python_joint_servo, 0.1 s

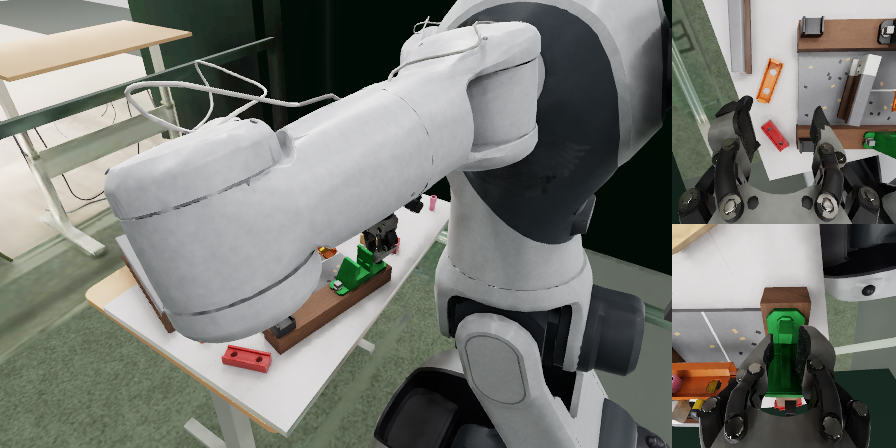R joints -12 -76 -23 -108 160 -29 -71, 208 7 77, 0 0 -100, -96 27 0, 23. L joints 5 -9 10 -126 4 30 -37, 391 286 216, 49 -13 -86, -25 -97 0, 55. Camera -114 660 698, 44 -67 -60, -83 -55 0
right.servo_j([-0.209, -1.333, -0.395, -1.878, 2.786, -0.503, -1.237])
right.gripper.move(0.023)
left.servo_j([0.080, -0.163, 0.181, -2.194, 0.066, 0.520, -0.654])
left.gripper.move(0.055)

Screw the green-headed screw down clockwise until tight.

right.servo_j([-0.177, -1.345, -0.423, -1.885, 2.766, -0.361, -1.232])
right.gripper.move(0.024)
